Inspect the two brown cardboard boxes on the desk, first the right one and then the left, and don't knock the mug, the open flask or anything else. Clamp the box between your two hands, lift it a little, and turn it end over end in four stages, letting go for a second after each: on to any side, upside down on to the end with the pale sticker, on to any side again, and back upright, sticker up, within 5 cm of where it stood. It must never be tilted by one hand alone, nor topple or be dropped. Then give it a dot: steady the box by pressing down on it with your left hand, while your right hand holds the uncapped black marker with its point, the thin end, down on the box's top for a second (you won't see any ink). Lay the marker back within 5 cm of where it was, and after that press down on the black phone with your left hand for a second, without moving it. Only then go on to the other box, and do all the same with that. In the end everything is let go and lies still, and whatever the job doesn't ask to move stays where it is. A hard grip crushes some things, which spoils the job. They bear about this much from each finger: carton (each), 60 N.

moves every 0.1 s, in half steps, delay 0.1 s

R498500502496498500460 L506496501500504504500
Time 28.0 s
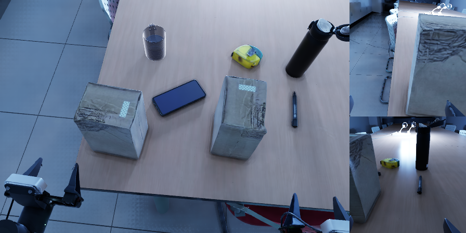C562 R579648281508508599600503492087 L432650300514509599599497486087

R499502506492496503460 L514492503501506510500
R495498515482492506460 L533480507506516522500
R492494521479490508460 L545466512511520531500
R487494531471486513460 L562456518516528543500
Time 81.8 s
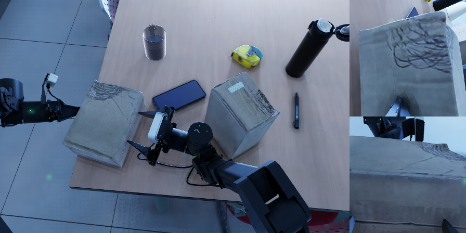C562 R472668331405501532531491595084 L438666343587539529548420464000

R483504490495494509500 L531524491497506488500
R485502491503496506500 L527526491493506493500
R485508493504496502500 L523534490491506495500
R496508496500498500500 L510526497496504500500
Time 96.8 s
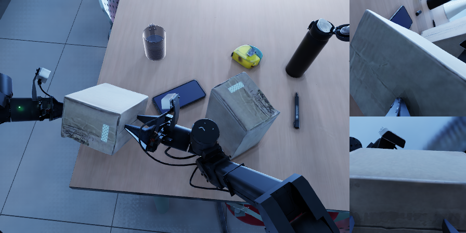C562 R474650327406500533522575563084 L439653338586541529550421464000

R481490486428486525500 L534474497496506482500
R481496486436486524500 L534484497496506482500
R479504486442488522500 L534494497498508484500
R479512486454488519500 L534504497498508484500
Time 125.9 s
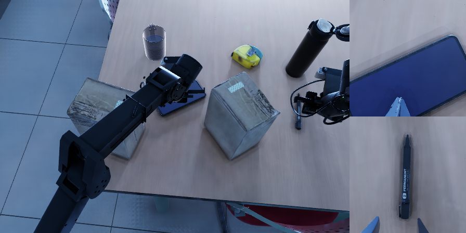C562 R600666347501593537598507479035 L500677365502587550600498500000

L505466512510498495500
L505470510508500497500
L503484506
L503486506
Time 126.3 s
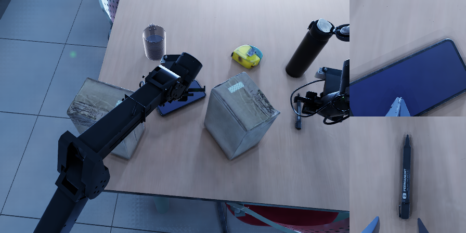C562 R600666347501593537598507479035 L501675366503586552600497500000

L500494502
hold
hold
hold
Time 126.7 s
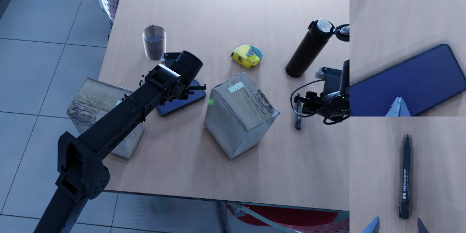C562 R600666347501593537598507479035 L501673366503585553600496500000

hold
hold
hold
hold
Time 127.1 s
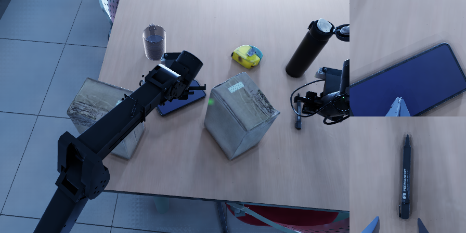C562 R600666347501593537598507479035 L501673366503585553600496500000

hold
hold
hold
hold
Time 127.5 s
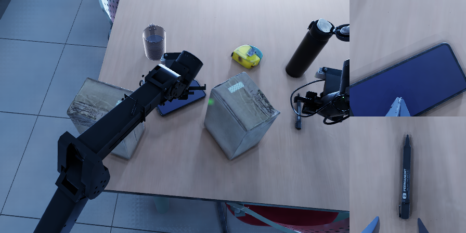C562 R600666347501593537598507479035 L501673366503585553600496500000

hold
hold
hold
hold
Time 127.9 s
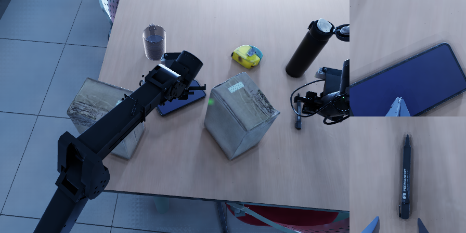C562 R600666347501593537598507479035 L501673366503585553600496500000

done
